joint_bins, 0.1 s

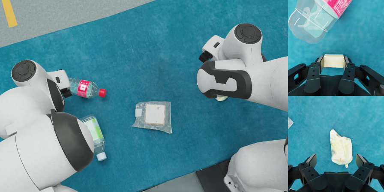R joints -17 -14 14 -170 15 154 -86, 318 -271 96, -2 6 -100, 42 -91 -6, 85. L joints 3 21 0 -138 0 160 49, 490 278 23, 0 0 -100, -100 1 0, 40. Camera 60 100 1191, 27 -10 -96, -39 -92 -1

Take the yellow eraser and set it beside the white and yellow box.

127 133 128 127 126 134 128 255 128 128 128 128 128 128 128 0
